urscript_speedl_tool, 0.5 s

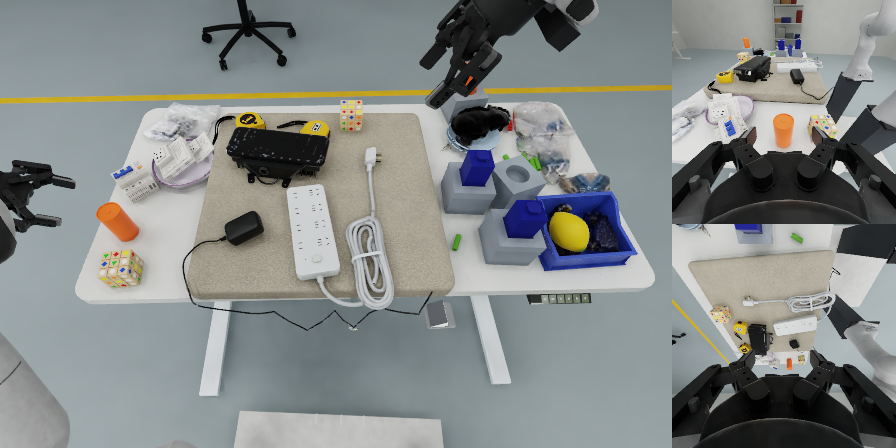R 135 314 446, -50 87 2, -4 0 -100, 85. L -536 562 414, 86 50 9, 11 -1 -99, 85. Camera 691, 0 84 54, 100 0 0

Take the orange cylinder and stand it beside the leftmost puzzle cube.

halt
